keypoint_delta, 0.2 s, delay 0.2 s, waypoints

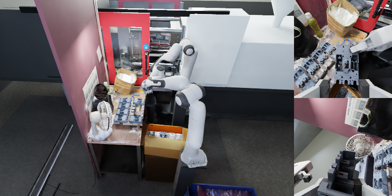R -4 1151 1554, -57 -10 -82, -34 93 12, 32. L 30 1061 1459, -30 88 37, 84 7 53, 41. Camera 1460, 0 64 77, 100 0 0

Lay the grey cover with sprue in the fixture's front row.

R491513492492505506500486501 L499500500505498505497499500
